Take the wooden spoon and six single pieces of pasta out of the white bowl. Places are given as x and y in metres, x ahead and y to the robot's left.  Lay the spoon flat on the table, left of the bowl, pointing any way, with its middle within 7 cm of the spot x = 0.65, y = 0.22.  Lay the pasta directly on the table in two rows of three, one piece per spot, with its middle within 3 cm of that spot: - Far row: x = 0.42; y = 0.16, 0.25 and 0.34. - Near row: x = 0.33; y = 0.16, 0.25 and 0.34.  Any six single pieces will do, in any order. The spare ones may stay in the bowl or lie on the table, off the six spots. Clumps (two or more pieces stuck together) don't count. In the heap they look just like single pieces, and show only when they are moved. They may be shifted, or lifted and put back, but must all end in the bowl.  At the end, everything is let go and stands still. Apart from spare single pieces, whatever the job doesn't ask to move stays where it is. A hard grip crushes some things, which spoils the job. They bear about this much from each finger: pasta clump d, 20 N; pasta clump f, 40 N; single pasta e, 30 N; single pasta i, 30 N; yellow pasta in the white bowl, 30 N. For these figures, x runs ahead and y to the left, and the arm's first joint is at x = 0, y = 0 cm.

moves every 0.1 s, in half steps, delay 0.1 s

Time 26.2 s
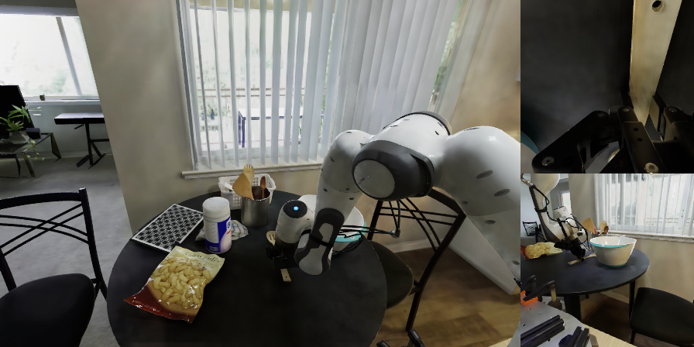C525 R521681440495593537401500486031e564536357

R501450499
R507416498494492497500
R515388495490484496500
R527362495483474495500
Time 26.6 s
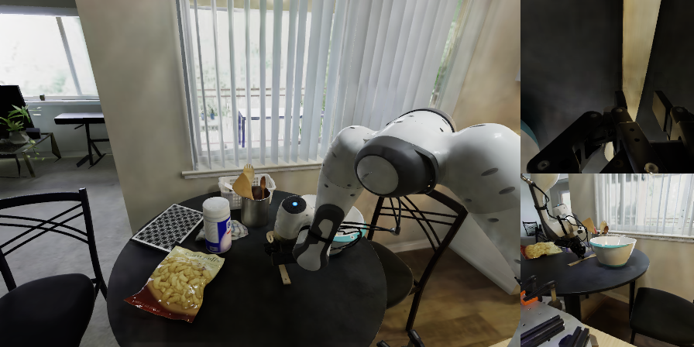C525 R519674442494593537401500484031e569532358

R539342493479466494500
R546332491476460494500
R549328488476456494500
R546332482476454494500
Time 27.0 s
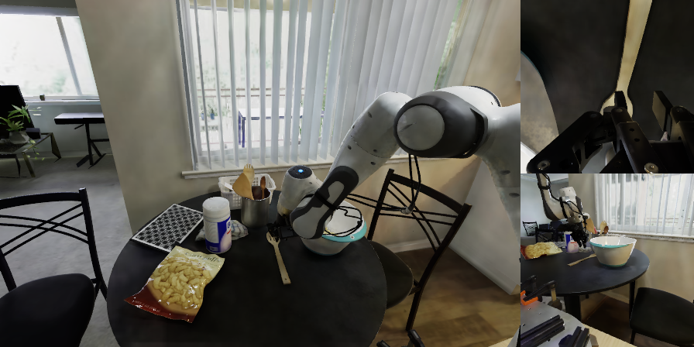C525 R522652446490596526405499469031e585520359

R542340478477452492500
R547350484477450492500
R552358494477450492500
R567394510479454494494
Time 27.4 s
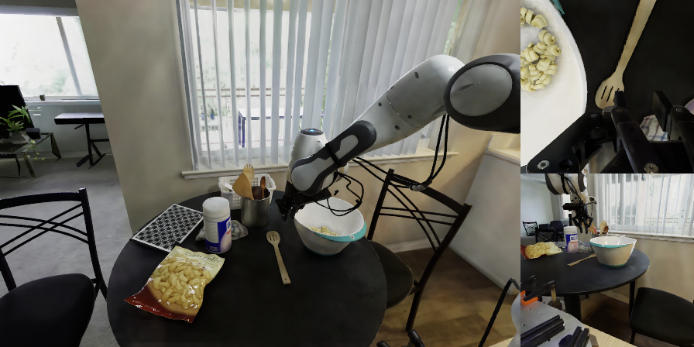C525 R528630446488599513414496450031e597510355

R579430524480458495494
R585460529481462497500
R586482533483464498500
R584492536483466498500
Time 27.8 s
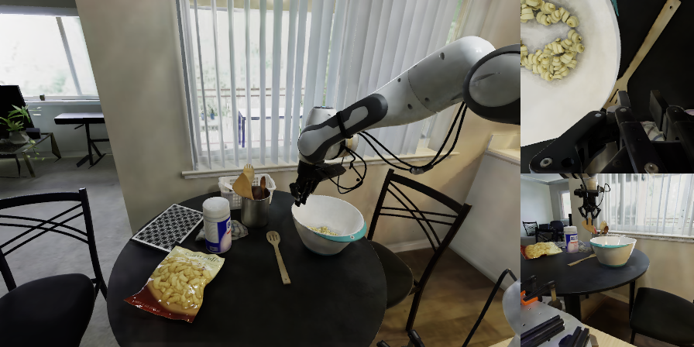C525 R543621451490599501425493434025e603509355

R581496539483466501500
R555498529486476501500
R555504532486474501500
R561510531484470499500
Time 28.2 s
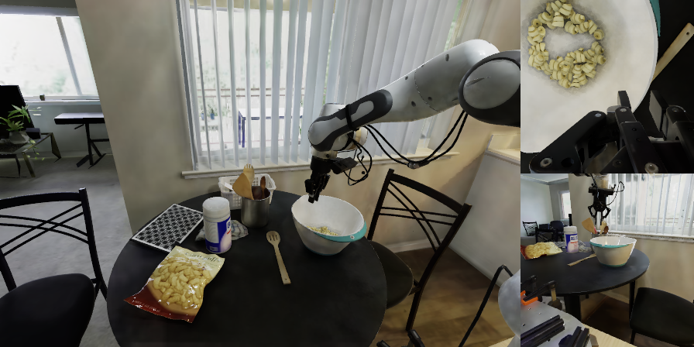C525 R553622456491599493434489426025e607512359

R565512533484468499500
R559538530487476499500
R548562522493482499500
R535572513494488497500
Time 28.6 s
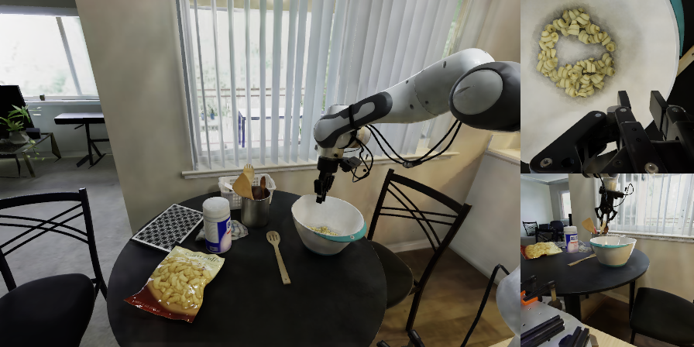C525 R560626459491599487440484421025e608516364

R520582505497490497500
R510584504501492499500
R506588503504492498500
R507562501504494498500
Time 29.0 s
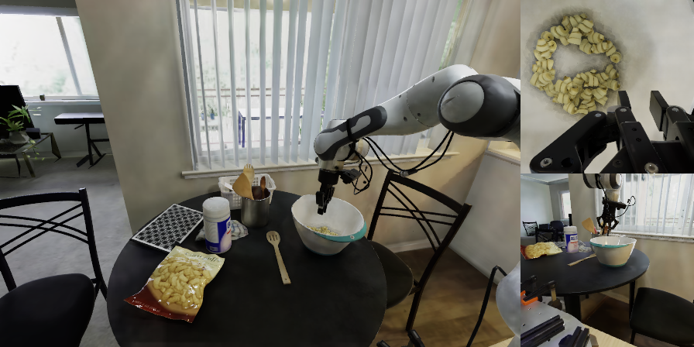C525 R561641458490598483442481421025e608521370

R507560495504494496500
R508554494504494496500
R508552494505494494500
R510548495506494497500
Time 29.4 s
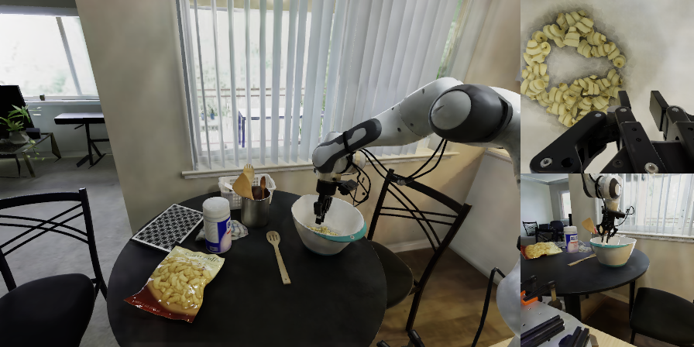C525 R560651457490598483442481421025e608525373

R511538497506494497500
R513530498504494496500
R513524498504494496500
R511518500504494496500
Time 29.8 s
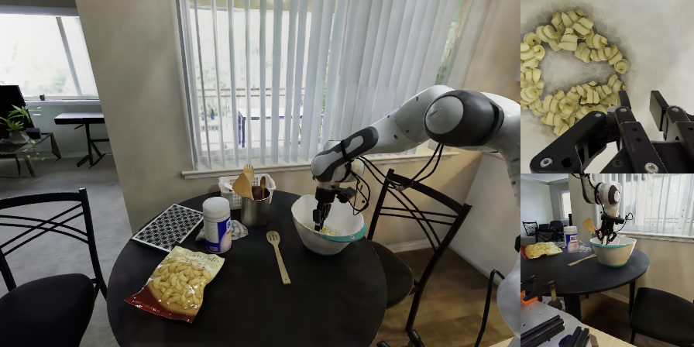C525 R560656456490598483442480421025e607527375

R511516500506496497500
R511516500507496495500
R511516500507496495500
R511516500504494496500
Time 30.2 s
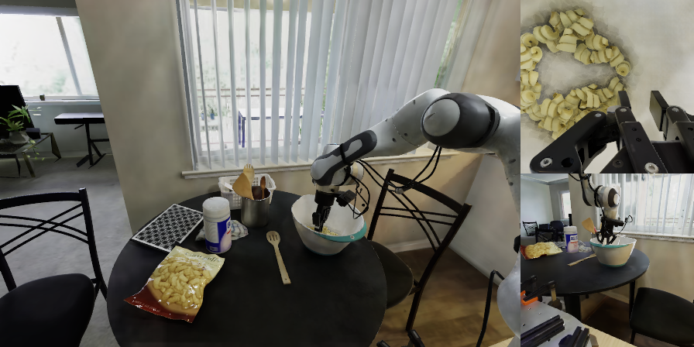C525 R559659456490598483442481420025e607529375

R511510500504496496500
R513504501504496496500
R511498502504496496500
R511496502504496496500
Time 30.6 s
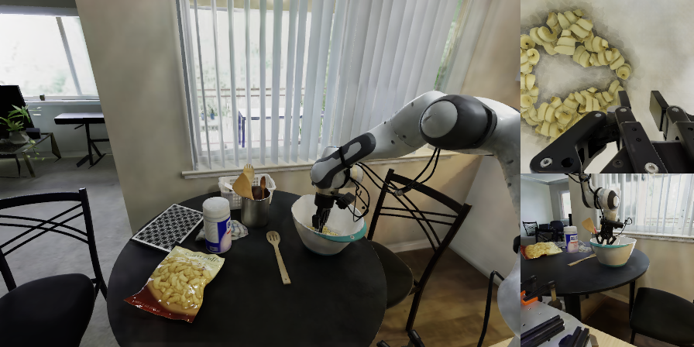C525 R559660455490598483442481421025e607529376

R511496502504496496500
R511496502504496496500
R513496504504496496500
R510496504504496496500
R507494501
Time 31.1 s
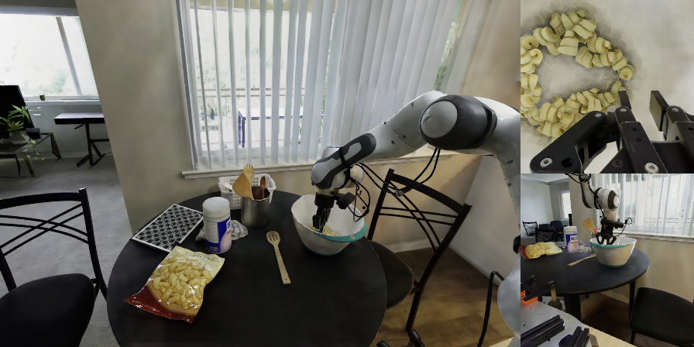C525 R560660456492598484443482420025e607529376

R506494500
R504494498
R506494500
R506494500
R506494500
R506494500
R506494500
R504494498
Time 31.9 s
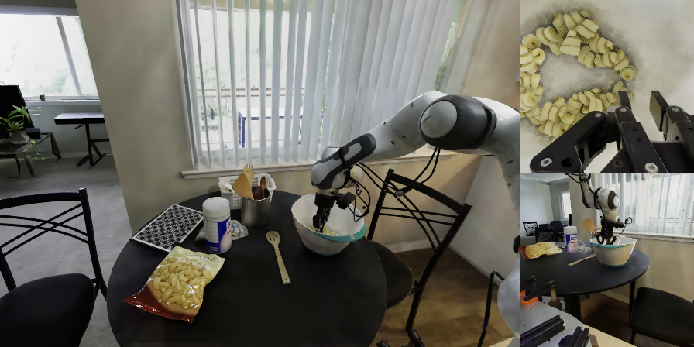C525 R560660456492598484444483419025e607529376

R503494497
R503494497
R503496497
R503498497
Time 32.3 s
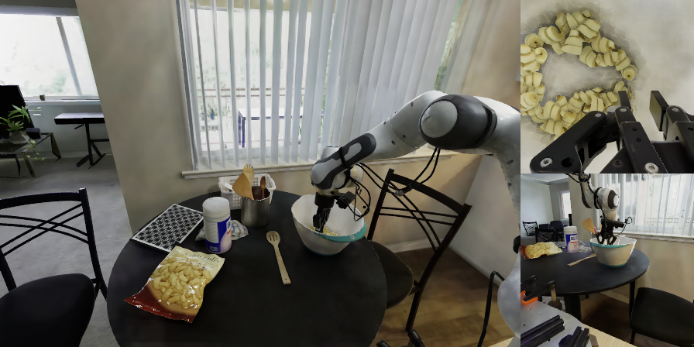C525 R561660456493599485444483419025e607529376

R503500497
R501500496
R501500496
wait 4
R501516499501494501500
R500532497501488501500
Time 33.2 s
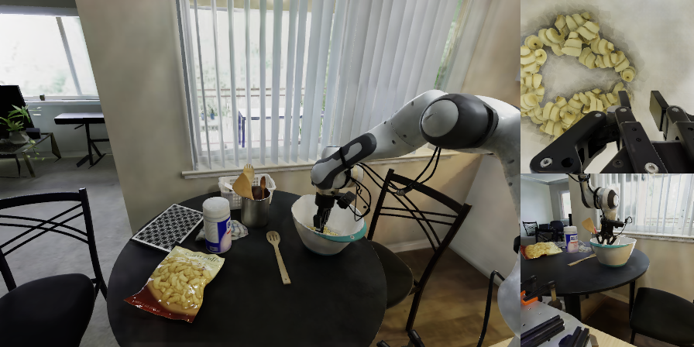C525 R561660456493599485444484419025e607529375

R500546494502484504500
R498558496500480506500
R496560499500484506500
R496558502499488504500
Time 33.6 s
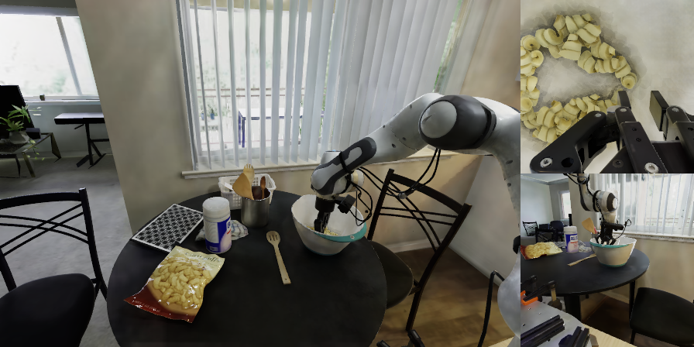C525 R561665454494599486449484415025e606530376

R494554503499492504500
R493552505500494503500
R493548507500494503500
R493546510
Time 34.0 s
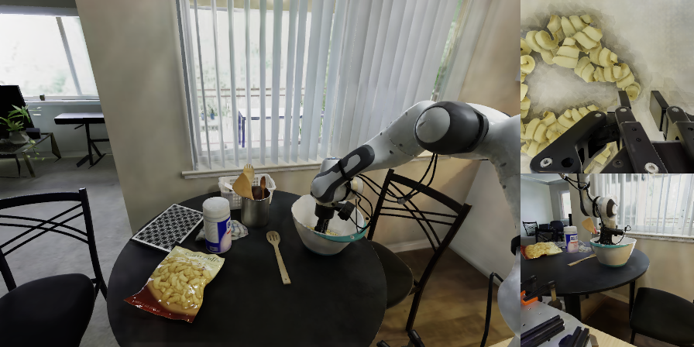C525 R561672452494599485451484414025e606533378

R495540514
R497536519
R498532523
R497532527
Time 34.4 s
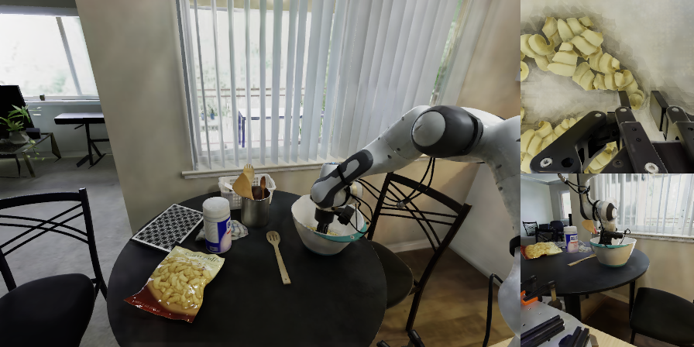C525 R562675452494599485451484414025e606535379

R495528526
R495528526
R495530526
R497528524
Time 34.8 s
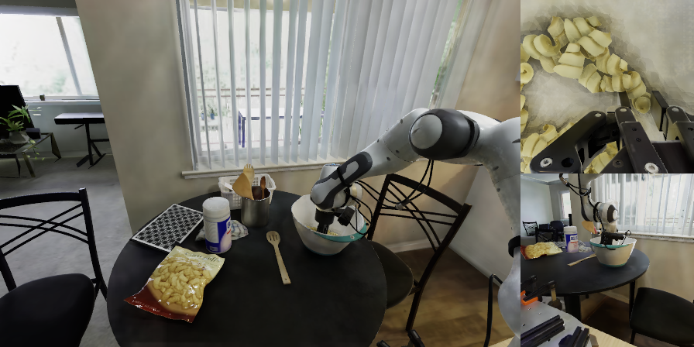C525 R562677454494599485451484414025e606537380

R497524521
R494522519
R492518517
R494516516
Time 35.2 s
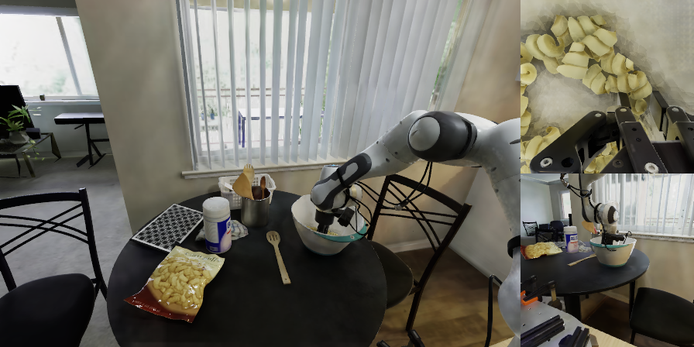C525 R563678454494599485451484414025e606538381

R494516516
R494516516
R494516516
R494516516
R495514514
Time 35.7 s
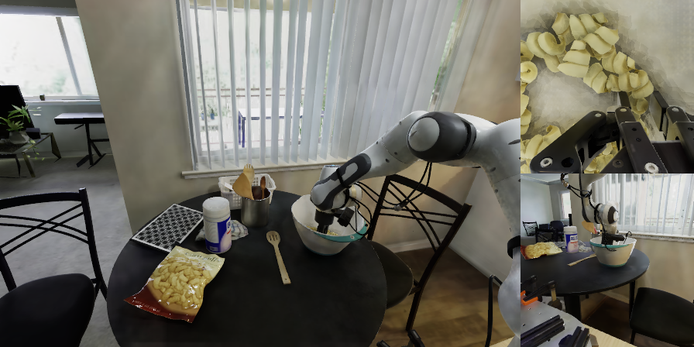C525 R562679455493599486452484414025e606539381

R496512510
R496506504
hold
hold
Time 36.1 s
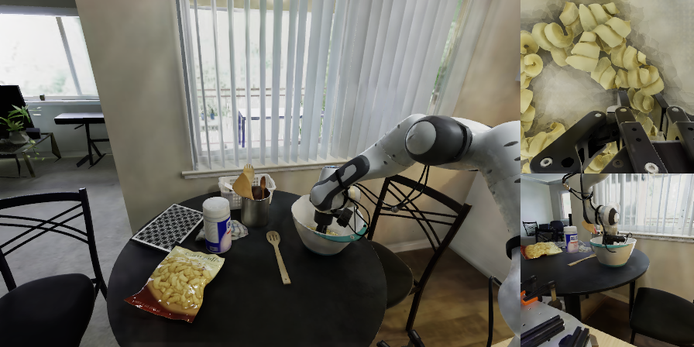C525 R562680457493599486453484413025e606541382

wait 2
R501500496
R501500496
R501500496
R501500496
R501500496
R501500496
R501500496
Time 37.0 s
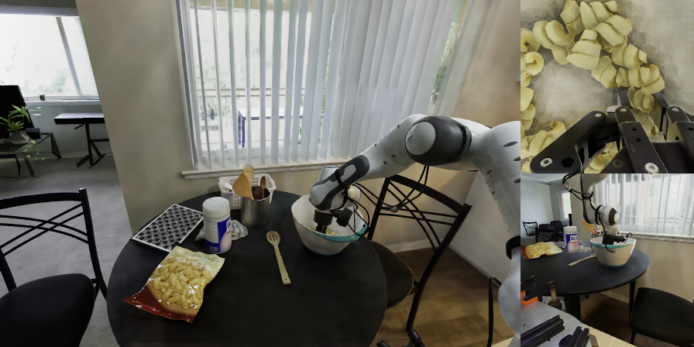C525 R562680457493599486453484413025e606541382

hold
hold
hold
R500502497499500501478
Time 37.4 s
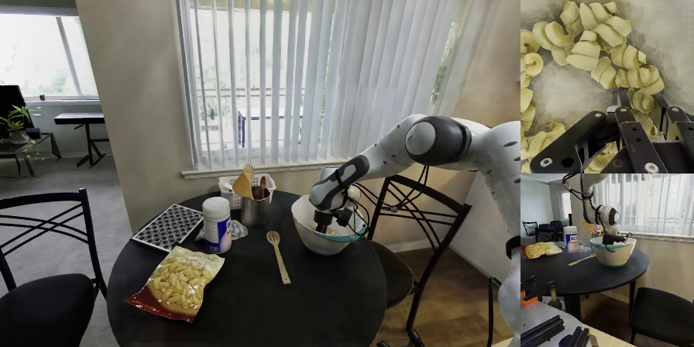C525 R562680457493599485453484413025e606541382

R500502497499500501478
R499502499499502501481
R499502499500502500484
R499502499500502500484
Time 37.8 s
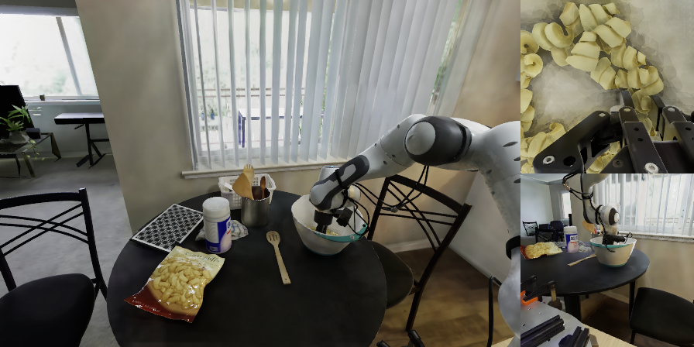C525 R562680456493599485453483413020e606540382

R499502499500502500484
R500478500
R503456500
R506432503
R507408507504504501490
R507378510507512501490
R510358507511520500490
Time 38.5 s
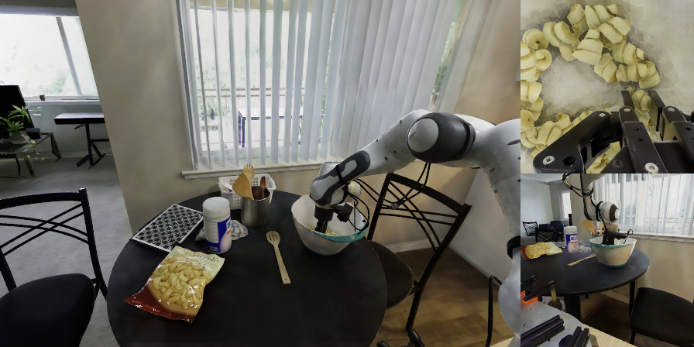C525 R562672459493599486452485413020e606536380

R507340498515526498490
R504328490520530496490
R499328480520532496490
R493330475521534495490
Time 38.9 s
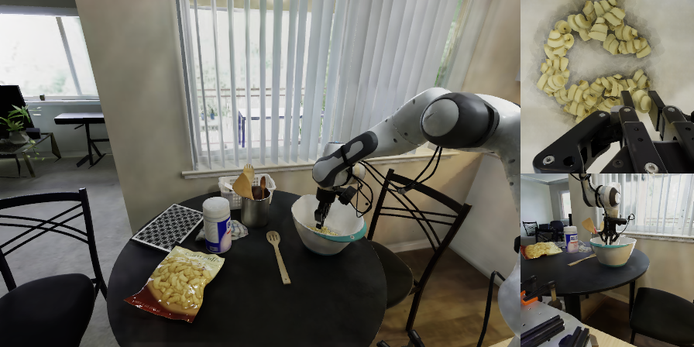C525 R562647463493600497441494419019e606523370

R493356472518530495490
R497382470514526497490
R504426472508518497490
R512460475504514498490
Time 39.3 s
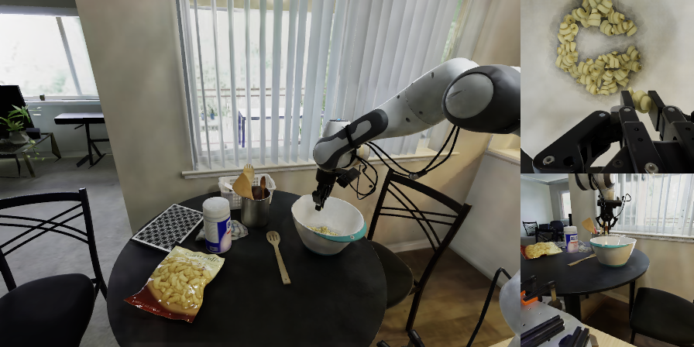C525 R559632462495600504434500425019e606514363

R512482478501510499490
R511492483501508499490
R506490484501508499490
R504488487503506500490
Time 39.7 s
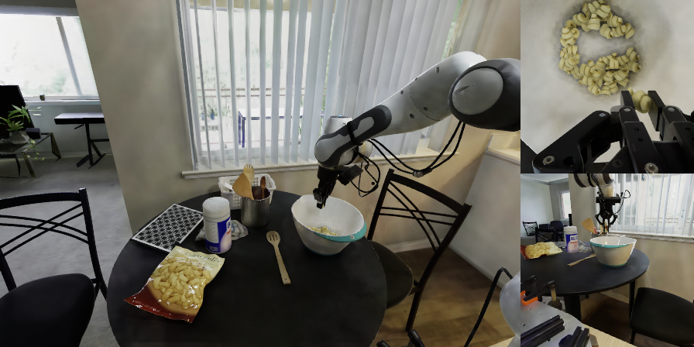C525 R560631461495600504433500426019e606512360

R502486489503506500490
R504486487503506500490
R504486487503506500490
R505486488503506500490
R504486490503506500490
R504486490503506500490
R502486489503506500490
R502486489503506500490
R500488462503508500490
R497492435501512499490
R495494408501514499490
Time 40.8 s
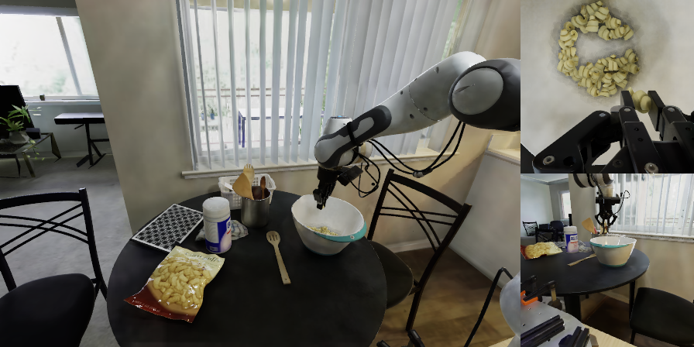C525 R560632457496600502432499427019e605511358

R493492396503516500490
R494490388506516500490
R501486416507512501490
R502486415507514501490
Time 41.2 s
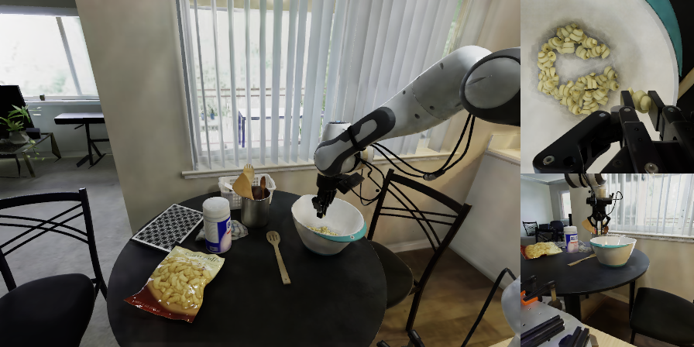C525 R558634445498600501429499429019e605507353

R500490411506514503490
R498494398504516501490
R498492417506514500490
R497504418507514501490
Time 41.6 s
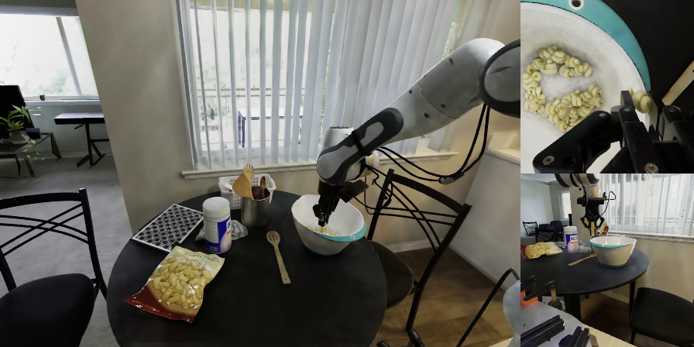C525 R557635434498600500426499433019e604504347

R495516420507514501490
R493530413506516503490
R497522429506514503490
R497532438506514500490
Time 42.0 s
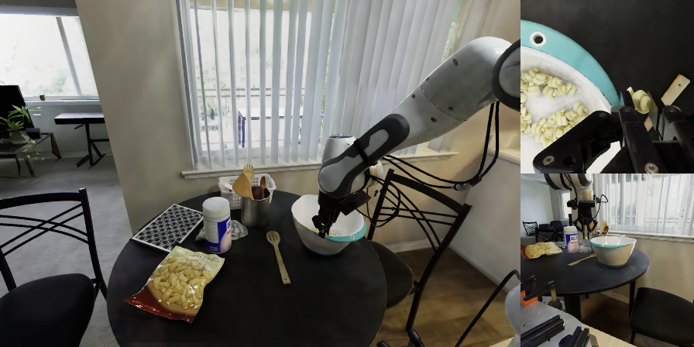C525 R556640423499600500423499436012e604502344

R496542445506514500491
R492554444506514500500
R495546458507510501500
R500500500500500500500
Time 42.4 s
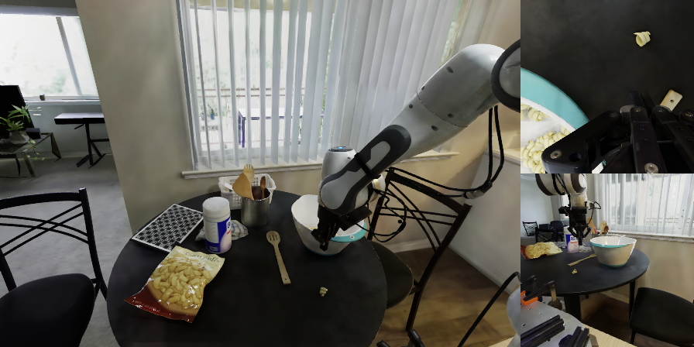C525 R554647415499600499420499440003e602502344

R500500500
R500490506
R501496501
R503496500
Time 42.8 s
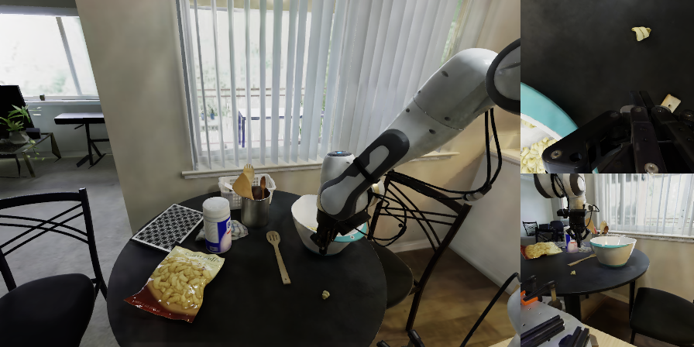C525 R554648415499600499421499439003e602503345

R503496500
R503494500
R501494501
R501494501
R501494501
R501494501
R501494501
R501494501
R501494501
R501494501
R501494501
R505516483503492500540
R507538466503482500540
R510562447503474500538
R511578437503468500529
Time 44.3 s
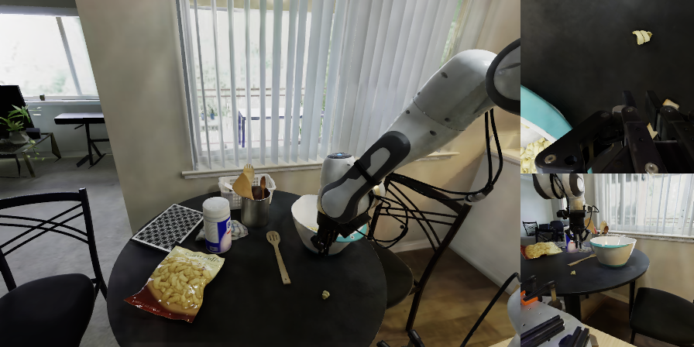C525 R555651412500600499425500434025e602503345

R508572444501472501519
R505576447501472501509
R505578450501470501500
R504582460501476501500
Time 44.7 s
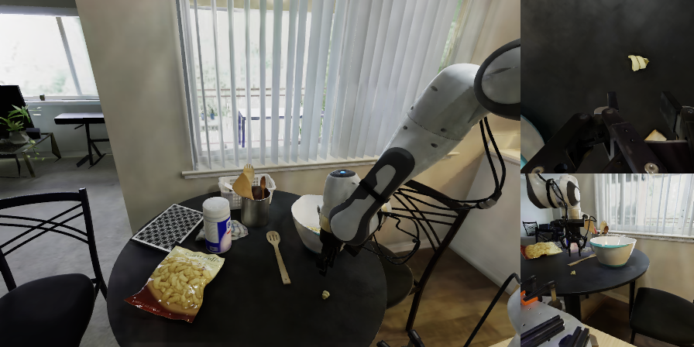C525 R556661404501600500436500423044e600506349

R502582469501486501500
R501562482501494501500
R498556490
R496550496
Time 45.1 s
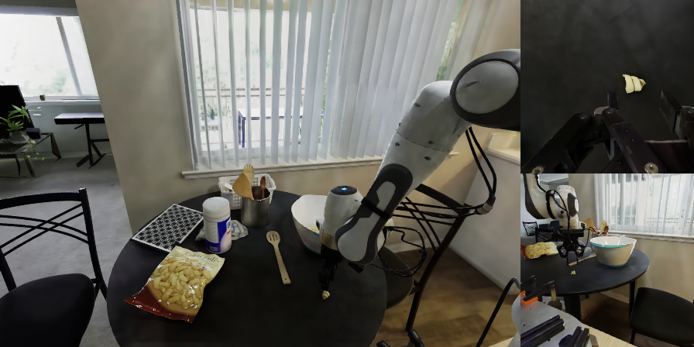C525 R557670400501600499442500419044e597510354

R494542500
R493542502
R492540503
R493538505
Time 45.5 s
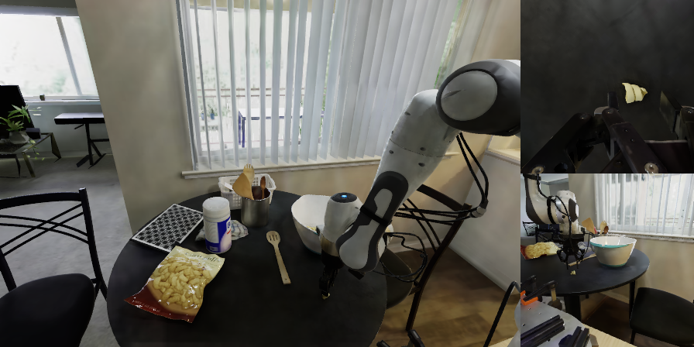C525 R557675400500600500443500418044e595513357

R493530505
R493528505
R494528503
R493530502
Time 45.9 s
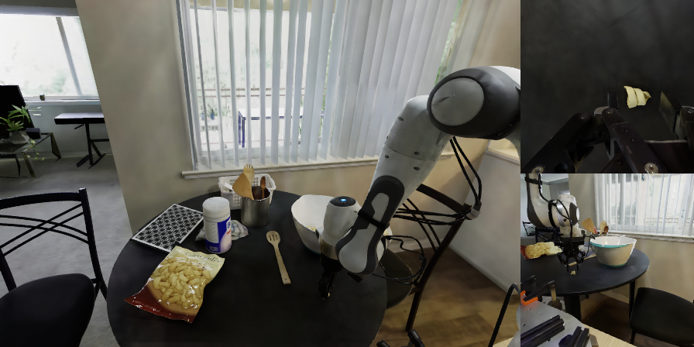C525 R557678400500600499442500418044e594515359

R493532502
R493528502
R493522502
R494516503
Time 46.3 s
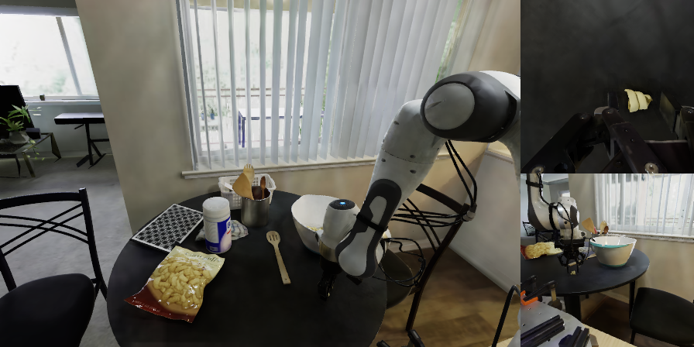C525 R557680400500600499442500418044e592516360

R494512503
R496510502
R497508500
R497508500
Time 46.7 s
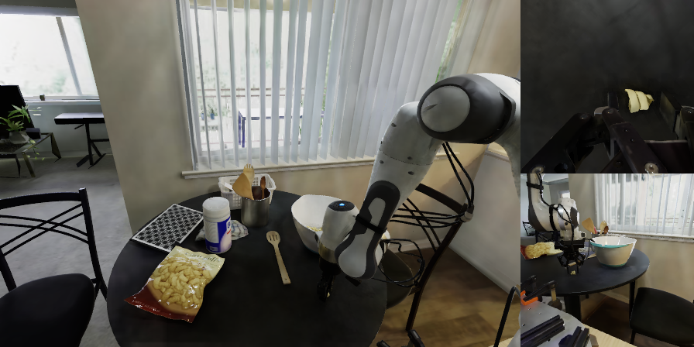C525 R557680400500600500442500419044e592517361

R499506499
R499506499
R499504501
R499504501
R499504501
R500504500
R499504499
R499504499
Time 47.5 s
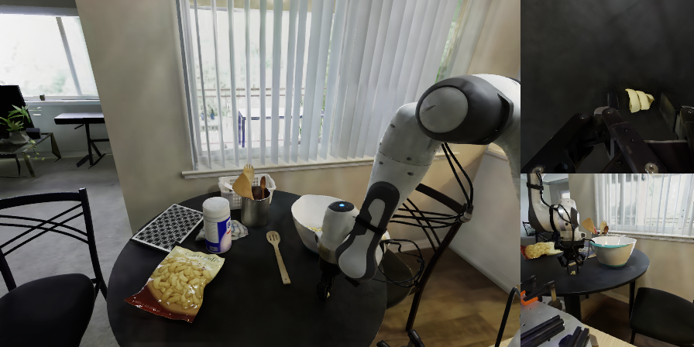C525 R557681400500600500441500419044e591518361

R499504499
hold
hold
hold
hold
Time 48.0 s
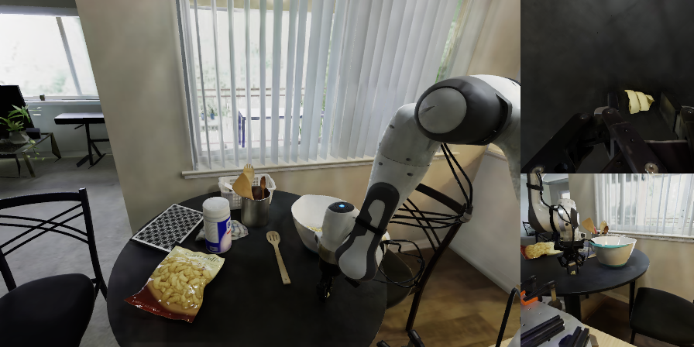C525 R557681400500600500441500419044e591518361

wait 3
R501502499
R500506497
R500506497500500500460
R500506497500500500460
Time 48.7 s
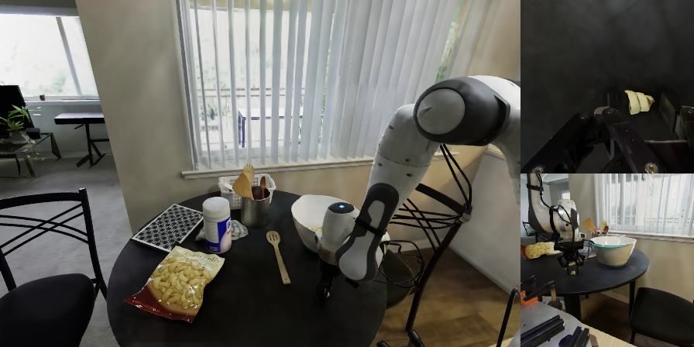C525 R557682400500600501441501419041e591518361

R501502499500500500462
R500502500500500500473
R500500500500500500479
R500500500500500500479
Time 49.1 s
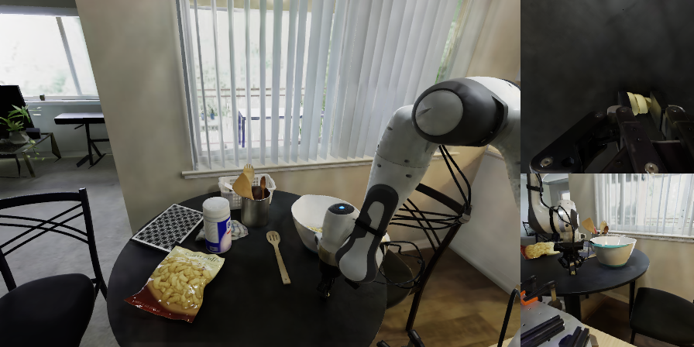C525 R556682400500600501441501419024e590518361

R500488500500500500479
R499476499
R491468495500506500490
R483460489500512500490
R474468481499520499490
R473476476497524497490
R479484473496522499490
